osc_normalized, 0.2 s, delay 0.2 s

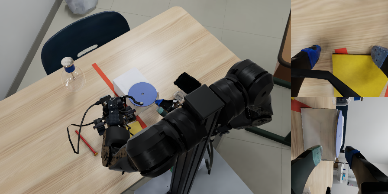R 252 -71 83, 93 35 -15, 14 5 99, 35. L 304 93 13, 13 -1 -99, -17 -99 -1, 80. Camera -210 326 1150, 42 -31 -86, -59 -81 0

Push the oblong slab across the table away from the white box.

[0.000, 0.000, 0.000, 0.000, 0.000, 0.000, 0.24, -0.004, -0.039, -0.002, -0.003, 0.012, 0.009, -0.45]
